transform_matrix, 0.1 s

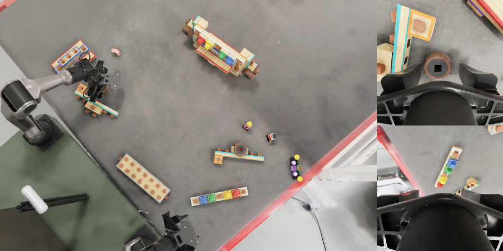R 197 -348 213, 55 -12 -83, 23 97 1, 72. L 296 285 23, 1 0 -100, 80 60 1, 72. Camera 304 -226 1498, 10 10 -99, 74 -68 0
right matrix: -0.802 0.231 0.551 0.197 0.198 0.973 -0.119 -0.348 -0.563 0.014 -0.826 0.213; gripper: 0.072
left matrix: -0.602 0.798 0.006 0.296 0.798 0.602 0.001 0.285 -0.003 0.005 -1.000 0.023; gripper: 0.072

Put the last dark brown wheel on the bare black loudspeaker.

right matrix: -0.802 0.231 0.551 0.197 0.199 0.973 -0.118 -0.348 -0.564 0.015 -0.826 0.213
left matrix: -0.602 0.798 -0.014 0.291 0.798 0.603 0.001 0.285 0.010 -0.011 -1.000 0.017
